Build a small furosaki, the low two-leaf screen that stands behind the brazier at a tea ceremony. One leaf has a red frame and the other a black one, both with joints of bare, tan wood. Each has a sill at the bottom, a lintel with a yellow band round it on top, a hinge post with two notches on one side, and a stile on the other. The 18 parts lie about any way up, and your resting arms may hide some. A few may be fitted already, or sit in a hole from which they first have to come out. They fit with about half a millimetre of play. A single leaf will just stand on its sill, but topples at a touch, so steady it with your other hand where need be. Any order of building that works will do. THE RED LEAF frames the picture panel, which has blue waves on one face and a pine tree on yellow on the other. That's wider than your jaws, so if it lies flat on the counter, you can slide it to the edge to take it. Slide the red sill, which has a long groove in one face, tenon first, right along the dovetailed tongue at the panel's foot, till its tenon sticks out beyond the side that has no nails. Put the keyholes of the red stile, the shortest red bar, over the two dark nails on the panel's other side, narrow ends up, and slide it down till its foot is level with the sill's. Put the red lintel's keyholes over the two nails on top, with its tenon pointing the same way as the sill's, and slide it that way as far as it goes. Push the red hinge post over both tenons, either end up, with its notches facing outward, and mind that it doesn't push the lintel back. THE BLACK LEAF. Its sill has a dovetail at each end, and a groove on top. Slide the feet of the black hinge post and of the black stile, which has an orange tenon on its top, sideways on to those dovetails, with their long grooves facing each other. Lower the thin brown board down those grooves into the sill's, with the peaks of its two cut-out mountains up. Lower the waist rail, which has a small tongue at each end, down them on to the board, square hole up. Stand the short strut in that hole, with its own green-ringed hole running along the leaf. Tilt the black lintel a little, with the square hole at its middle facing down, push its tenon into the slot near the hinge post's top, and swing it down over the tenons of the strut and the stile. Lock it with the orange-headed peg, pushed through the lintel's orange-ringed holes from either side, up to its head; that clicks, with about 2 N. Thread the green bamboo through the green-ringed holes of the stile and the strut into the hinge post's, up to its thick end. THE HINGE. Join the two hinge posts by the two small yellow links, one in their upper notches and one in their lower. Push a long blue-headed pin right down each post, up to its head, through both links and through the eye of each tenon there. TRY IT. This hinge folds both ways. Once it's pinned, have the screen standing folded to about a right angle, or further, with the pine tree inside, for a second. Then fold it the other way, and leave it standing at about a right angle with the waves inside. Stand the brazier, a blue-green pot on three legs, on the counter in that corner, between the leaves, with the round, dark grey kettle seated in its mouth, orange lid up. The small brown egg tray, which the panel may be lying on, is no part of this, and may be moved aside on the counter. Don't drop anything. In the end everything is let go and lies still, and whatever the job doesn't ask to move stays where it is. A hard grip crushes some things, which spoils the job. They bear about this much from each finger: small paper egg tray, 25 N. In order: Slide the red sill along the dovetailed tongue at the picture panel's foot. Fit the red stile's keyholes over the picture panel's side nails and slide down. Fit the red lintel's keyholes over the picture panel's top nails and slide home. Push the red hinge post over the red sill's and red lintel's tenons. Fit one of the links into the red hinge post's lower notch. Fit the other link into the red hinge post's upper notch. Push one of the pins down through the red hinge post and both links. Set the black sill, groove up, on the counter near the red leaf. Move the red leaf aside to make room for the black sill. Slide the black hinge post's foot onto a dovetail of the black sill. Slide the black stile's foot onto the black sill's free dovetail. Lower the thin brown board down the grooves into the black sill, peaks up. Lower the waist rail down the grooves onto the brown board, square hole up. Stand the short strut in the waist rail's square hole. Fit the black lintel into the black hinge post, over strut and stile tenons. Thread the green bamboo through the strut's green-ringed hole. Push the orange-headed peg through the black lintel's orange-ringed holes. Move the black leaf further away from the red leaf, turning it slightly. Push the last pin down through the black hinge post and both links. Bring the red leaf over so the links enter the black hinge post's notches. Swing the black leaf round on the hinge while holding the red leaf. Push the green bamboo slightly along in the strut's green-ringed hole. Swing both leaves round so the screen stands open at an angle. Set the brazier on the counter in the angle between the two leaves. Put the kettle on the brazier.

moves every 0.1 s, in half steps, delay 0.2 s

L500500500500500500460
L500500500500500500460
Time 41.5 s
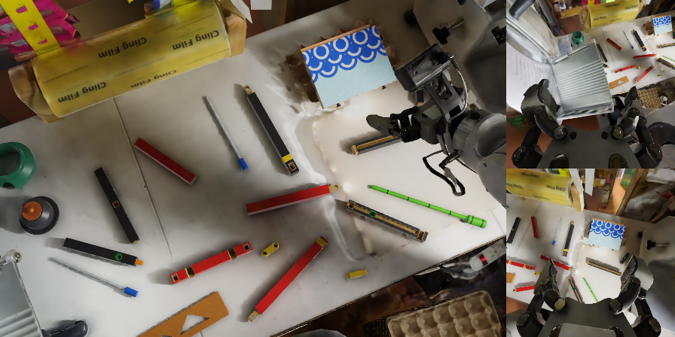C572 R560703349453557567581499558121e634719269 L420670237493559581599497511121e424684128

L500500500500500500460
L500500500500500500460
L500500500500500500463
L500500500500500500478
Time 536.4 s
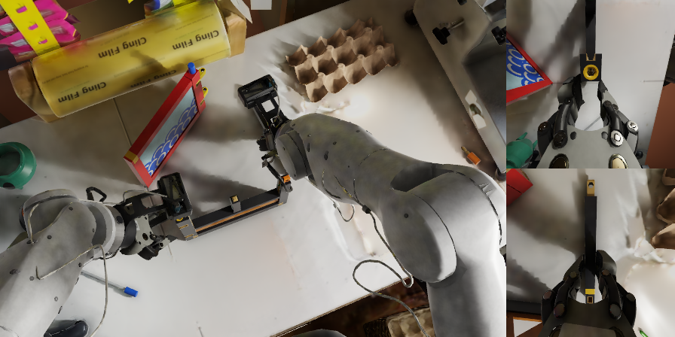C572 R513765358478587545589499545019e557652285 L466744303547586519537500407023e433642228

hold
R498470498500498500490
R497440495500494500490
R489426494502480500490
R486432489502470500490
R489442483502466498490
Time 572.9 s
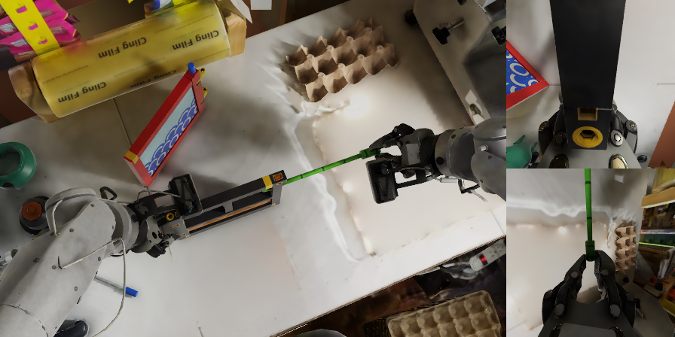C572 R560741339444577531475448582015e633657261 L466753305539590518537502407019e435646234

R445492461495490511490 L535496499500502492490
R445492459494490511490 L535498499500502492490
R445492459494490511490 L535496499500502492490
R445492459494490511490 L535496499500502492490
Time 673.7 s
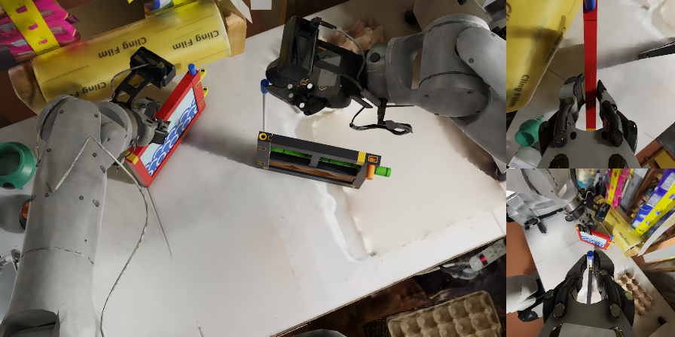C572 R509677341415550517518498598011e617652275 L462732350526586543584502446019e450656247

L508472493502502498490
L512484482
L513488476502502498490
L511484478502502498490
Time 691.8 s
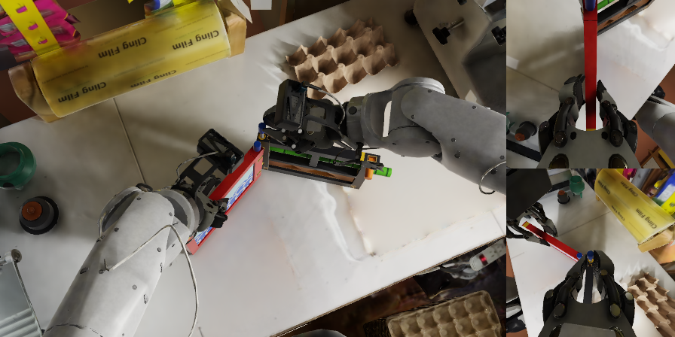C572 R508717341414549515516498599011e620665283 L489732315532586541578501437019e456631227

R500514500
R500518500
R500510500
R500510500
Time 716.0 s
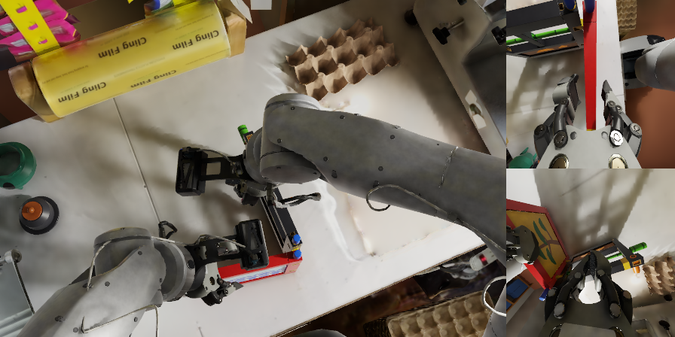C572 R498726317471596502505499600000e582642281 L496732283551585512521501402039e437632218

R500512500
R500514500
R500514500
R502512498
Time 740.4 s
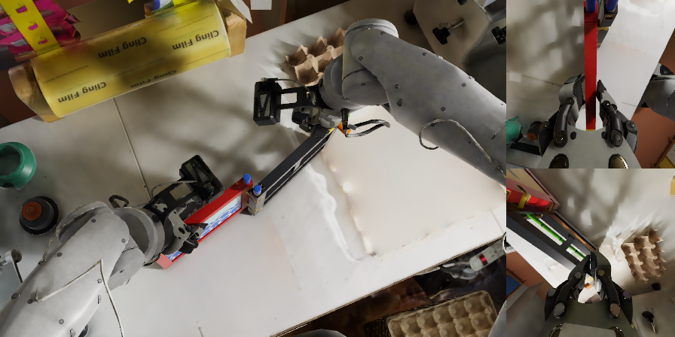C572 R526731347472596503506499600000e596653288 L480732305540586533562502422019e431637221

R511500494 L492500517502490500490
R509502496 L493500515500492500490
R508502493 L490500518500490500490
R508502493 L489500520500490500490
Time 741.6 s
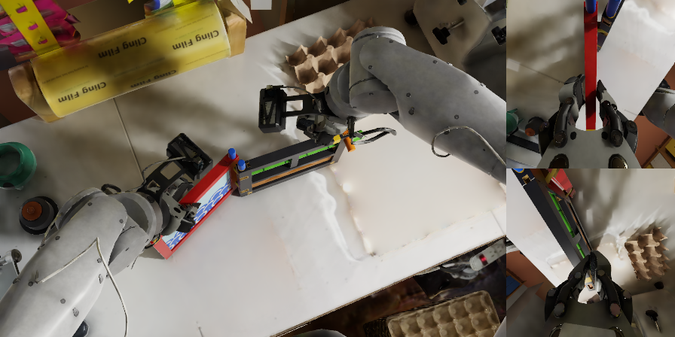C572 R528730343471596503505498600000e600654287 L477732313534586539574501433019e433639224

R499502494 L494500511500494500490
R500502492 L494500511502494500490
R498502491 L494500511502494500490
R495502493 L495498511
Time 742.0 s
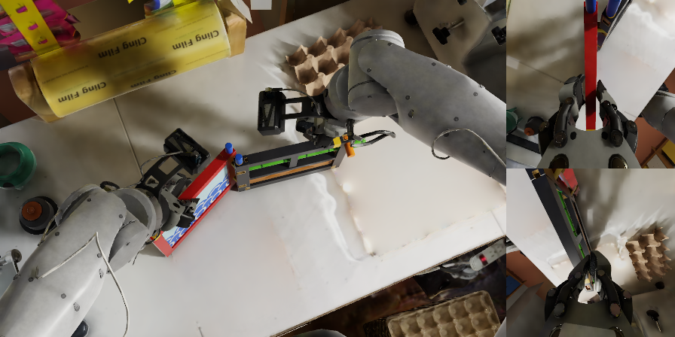C572 R528730342471596503505498600000e600653287 L476732315533586540576501435019e434639225

R495502493 L495498511500496500490
R496502491 L495498511500494500490
R494502490 L495500511
R494502490 L494500511502496502490
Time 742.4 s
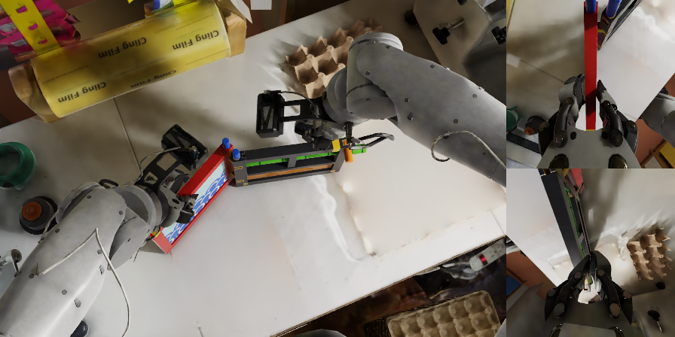C572 R527731341471596503506498600000e600653287 L476732317532586541578501438019e434639226

R495502493 L496498509500496502490
R497502495 L497500505
R499502496 L497500503
R499500496 L498500502
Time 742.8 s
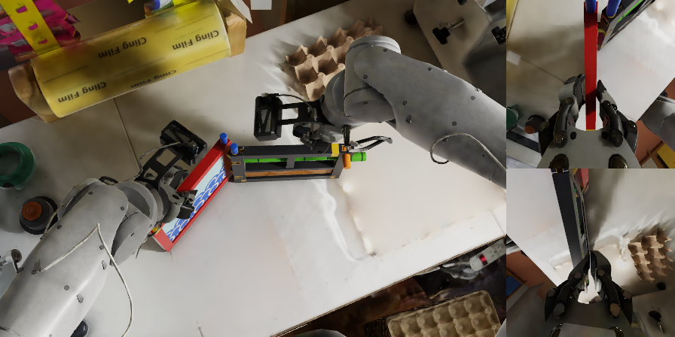C572 R526731340471596503506498600000e600653287 L475732318530586541580501440019e435639227

hold
L498500502
hold
hold
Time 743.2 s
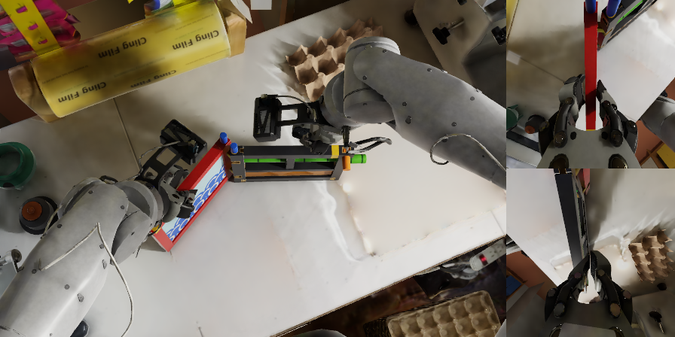C572 R526731340471596503505499600000e600653286 L475732319530586541580501440019e435639227

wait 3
R495500497 L496500509502496500490
R489502494 L495500515502492500490
R485502493 L494500517500492498490
R489500494 L497498512500494498490
R489500495 L497498512500494500490
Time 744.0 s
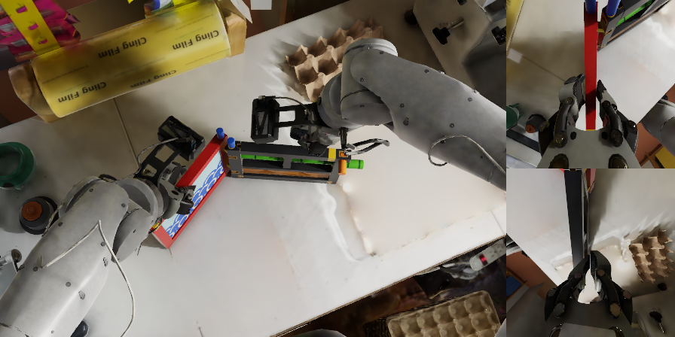C572 R525731339472596503506499600000e600652286 L474732321528586543582502443019e436640228

R489502495 L499498512
R487502495 L499498512500496500490
R487502495 L500500510500494500490
R489502495 L500500508
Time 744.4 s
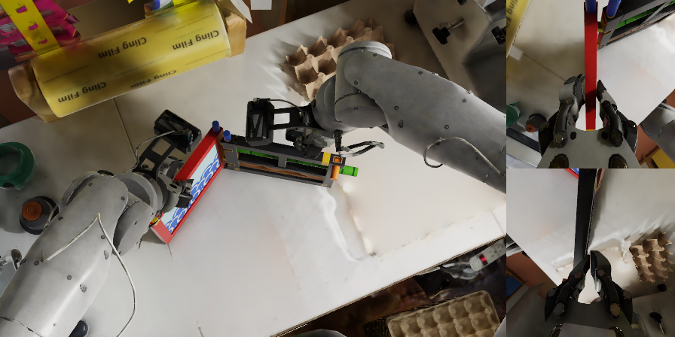C572 R523730338472596503506498600000e598652287 L473732323527586544584502446019e436640229

R491502496 L501498506500498500490
R490502498 L501498506500496498490
R488502497 L501500506
R488502497 L500500508500498500490
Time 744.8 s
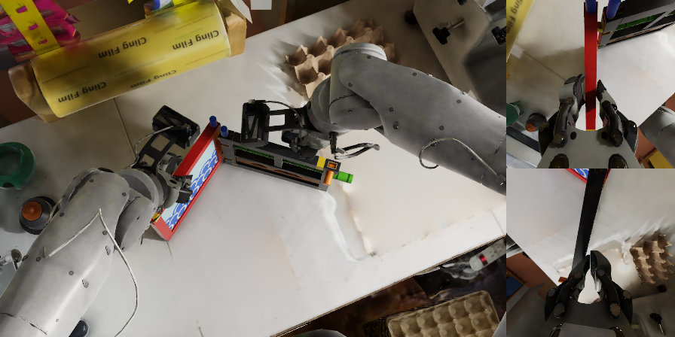C572 R521731338472596503506498600000e597652287 L473732325525586545586502449019e437641230

R488500497 L502498509500496500490
R490500498 L503498507
R490502498 L501500506500498500490
R490502498 L501502506500498500490
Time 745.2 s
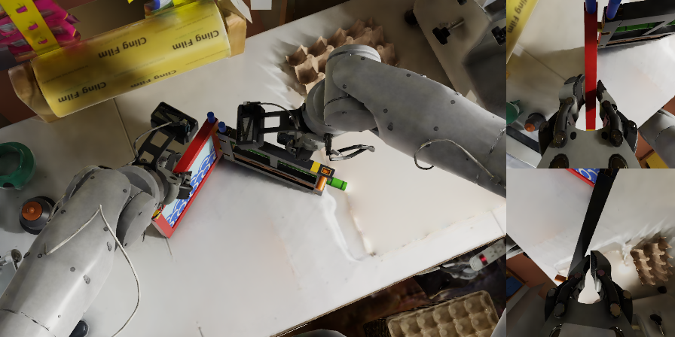C572 R519731337472596503505499600000e596651287 L472732326524586546587502451019e437641231

R490502498 L501504506500496500490
R492500500 L501504504
R494500501 L502504500
L502504498
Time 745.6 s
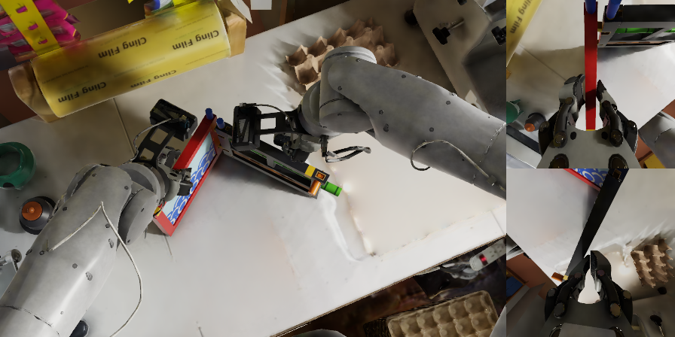C572 R518731336472596503505499600000e595651287 L472732328523585547588502453019e438642231

L502504498
L502504498
L502504498
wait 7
R503500503 L504502499
R505498507 L506500501
R506498510 L506500501
R506498510 L506500501
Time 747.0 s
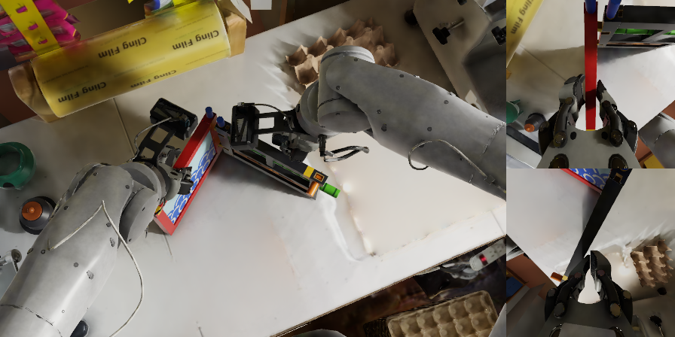C572 R517731337471596503505499600000e595651287 L473732328523585547589502454019e438642232

R508500508 L506498501
R507500506 L506498501
R509502506 L506500501
R510504508 L506500501
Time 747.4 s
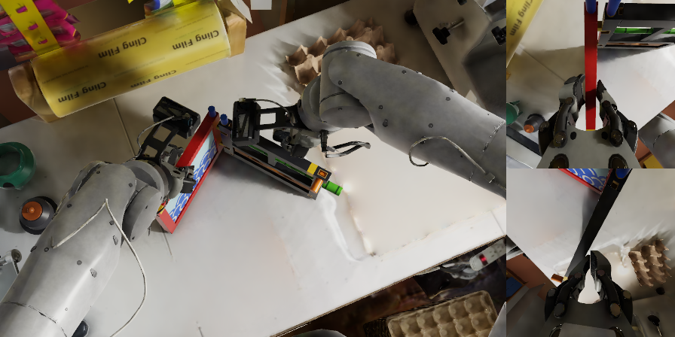C572 R518730338471596503505499600000e594652288 L473732329523585547589502454019e439642232

R510504510 L508502502
R510504508 L506502501
R507504506 L504502501
R505504503
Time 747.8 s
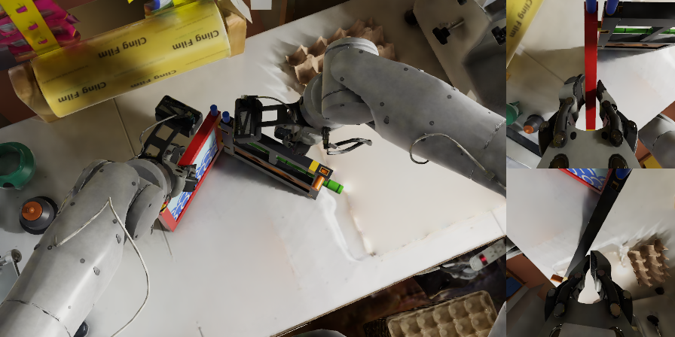C572 R518730339471596503505499600000e595652288 L474732330523585547589502454019e439642233

R506502501
R506502501
R506502501
R504502501
hold
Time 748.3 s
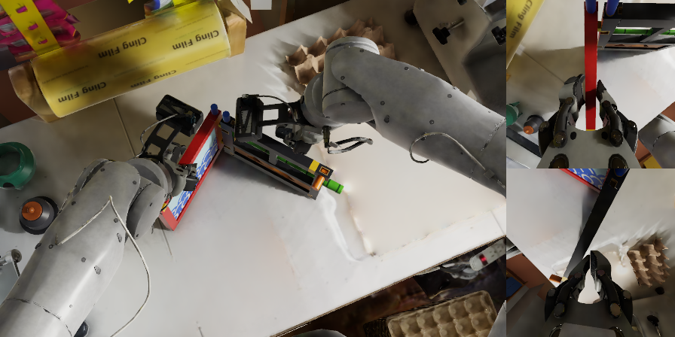C572 R519731340471596503505499600000e595652288 L474732330523585547589502454019e440643233

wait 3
L500500498
L500500500500500500524
L500500500500500500524
L500498500500500500518
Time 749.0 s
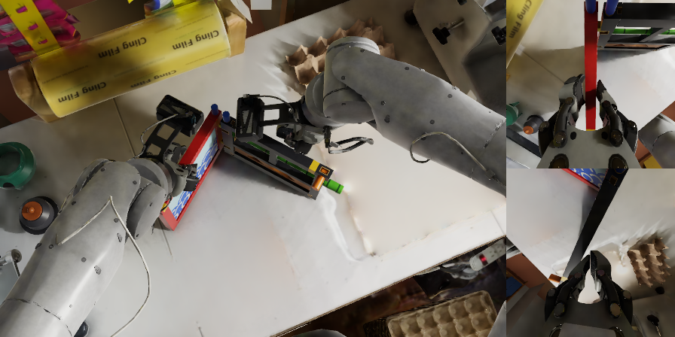C572 R519731340471596503505499600000e595652288 L475732330523585547589502454021e440643233

hold
hold
hold
hold
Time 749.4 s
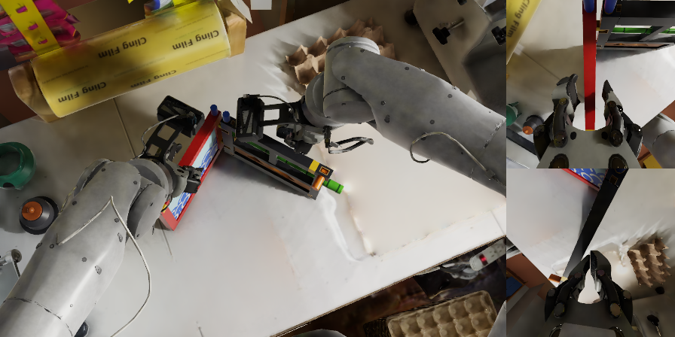C572 R519731340471596503505499600000e595652288 L475733329523586546588502453041e440643233

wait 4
R500482500
R500466500
R495454503
R493452503
R493470503
R494488501
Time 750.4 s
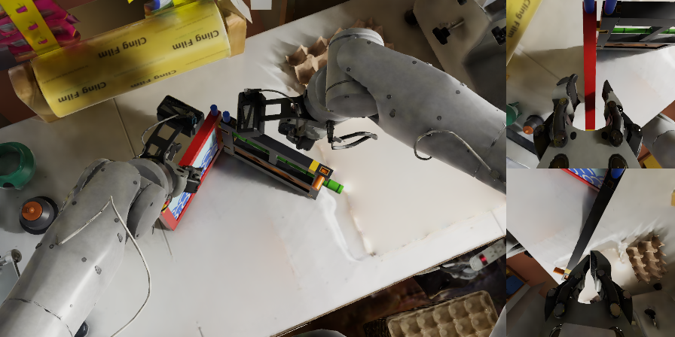C572 R520725340472596502506499600000e595651287 L475732329523586546588502453041e440643233

R496498499
R496498499
R496498499
hold
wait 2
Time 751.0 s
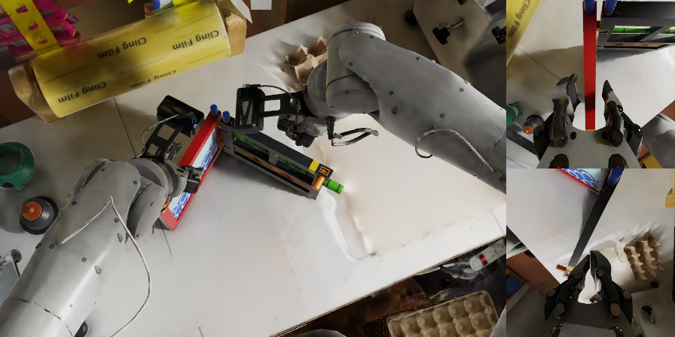C572 R519722340472596503505499600000e594650286 L475732329523586546588502453041e440642233

L497490495
L494480489
L495474487
L496480489
L496480491500500500540
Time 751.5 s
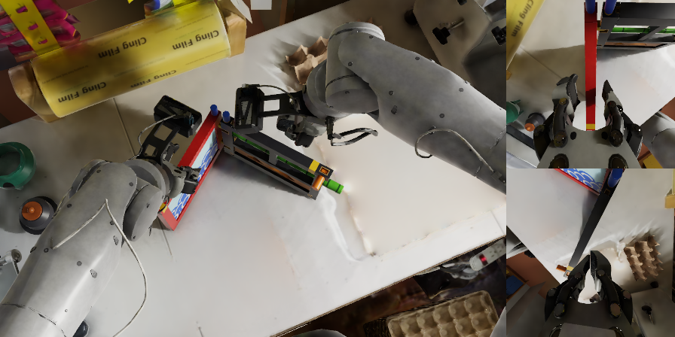C572 R519722340471596503505499600000e594650286 L474730328523586547589502454041e439641231

L497478487500500500540
L495474487502500500535
L496482489500500500516
L497492495500500500507
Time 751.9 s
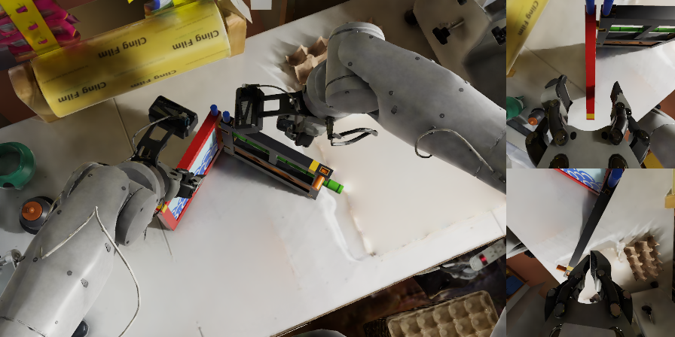C572 R519722340471596503505499600000e594650286 L473725326523585547589502454078e438639228

hold
hold
hold
hold
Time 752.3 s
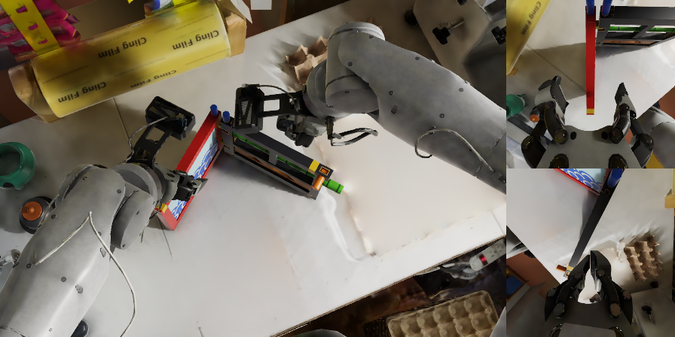C572 R519722340471596503505499600000e594650286 L472724325523585547589502454089e438638226

L493500505501492496500e500498498
L469498518505472487500e501494494
L432498530511448480500e501490486
L397498531514434481500e502486482
L387498520513438487500e500486482
L415500506508458493500e501492488
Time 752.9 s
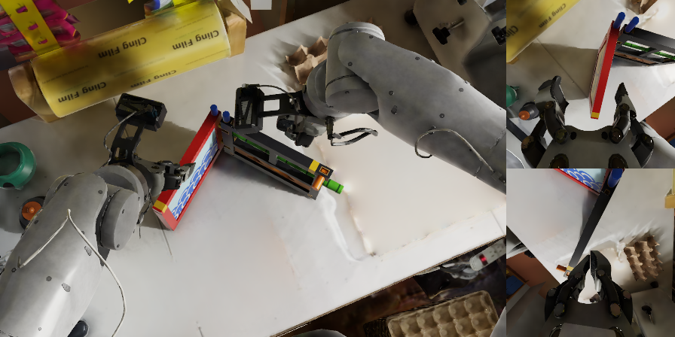C572 R519722340471596503505499600000e594650286 L464723330518580558597493479089e438636225

L461502500503482497500e501496494
L490502498
L498500500
hold
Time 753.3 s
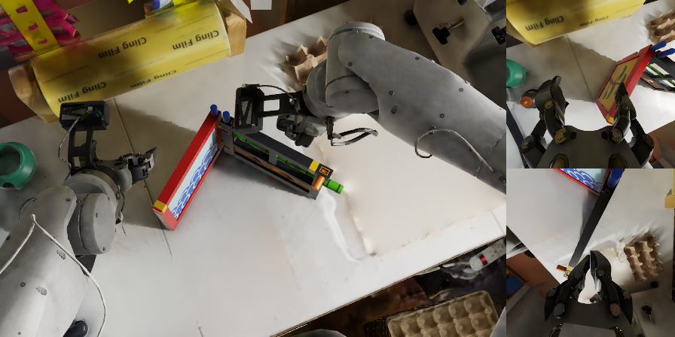C572 R519722340471596503505499600000e594650286 L451722332507576565599488503089e438635223

hold
L493504505500496500500e503502505
L471514518502484498500e507508516
L439528534504466499500e512516531
L408544537506452499500e515526544
L386554536507444504500e519534551
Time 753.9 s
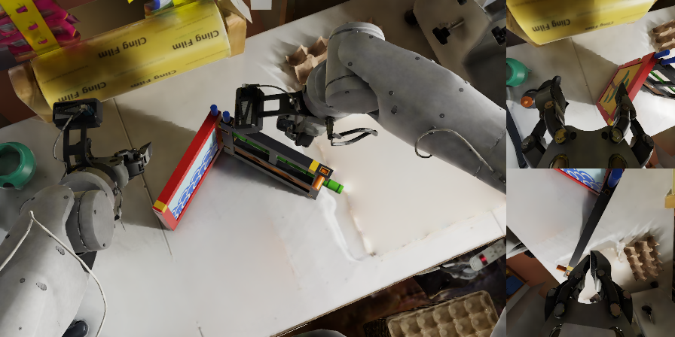C572 R519722340471596503505499600000e594650286 L446723334502575567598487512089e439636225

L368560524507440508500e522542556
L364560511507438514500e526548559
L364556495506438520500e527552555
L382550480504444521500e528552551
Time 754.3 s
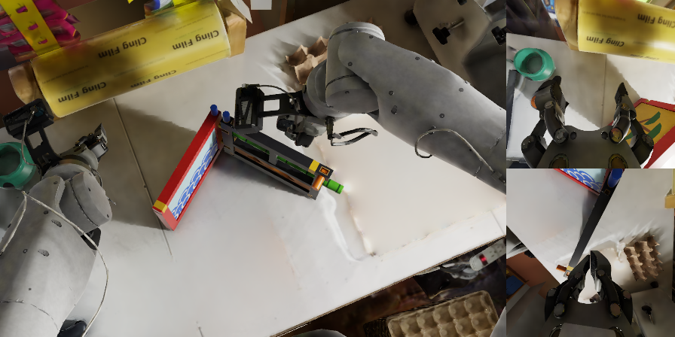C572 R519722340471596503505499600000e594650286 L422733341471570566585488550089e443642235

L400540472502452521500e525550544
L422530471500462520500e523544536
L446520476499472516500e517534526
L472514486498484510500e511522515
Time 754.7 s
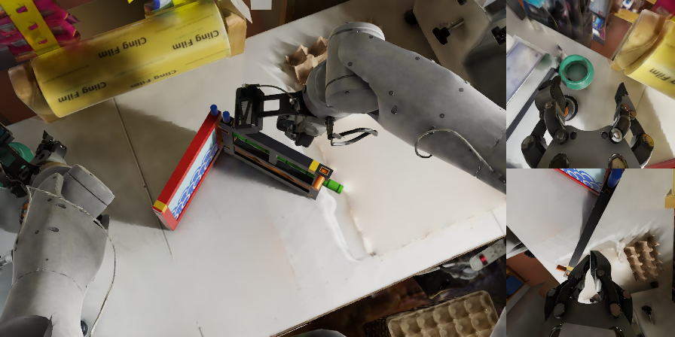C572 R519722340471596503505499600000e594650286 L399741337438561550560496580089e448652244

L489506494499494504500e505510507
L498504498
hold
hold
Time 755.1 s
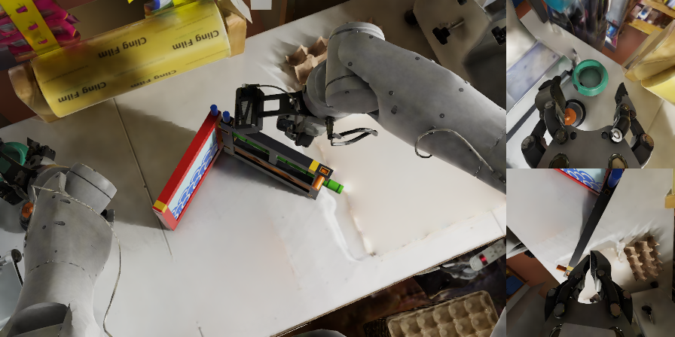C572 R519722340471596503505499600000e594650286 L393743334430557543552500585089e450656247

hold
L495506503
L489512506
L489512506
L489510504
L489508506
